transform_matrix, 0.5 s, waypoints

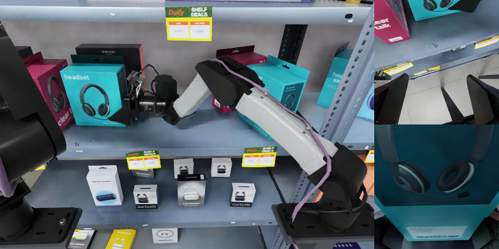R 422 216 38, 11 99 1, 99 -11 0, 79. L 170 342 201, 82 -26 -51, -30 -95 0, 86. Camera -256 -4 424, 84 -3 -55, -3 -100 1
right matrix: -0.002 0.994 0.108 0.422 -0.012 -0.108 0.994 0.216 1.000 0.000 0.012 0.038; gripper: 0.079
left matrix: 0.485 -0.301 0.821 0.170 -0.150 -0.954 -0.261 0.342 0.862 0.003 -0.508 0.201; gripper: 0.086

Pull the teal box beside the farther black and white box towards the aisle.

right matrix: 0.016 1.000 -0.016 0.395 0.003 0.016 1.000 0.204 1.000 -0.016 -0.003 0.041; gripper: 0.043
left matrix: 0.485 -0.301 0.821 0.169 -0.149 -0.954 -0.261 0.341 0.862 0.004 -0.507 0.201; gripper: 0.087
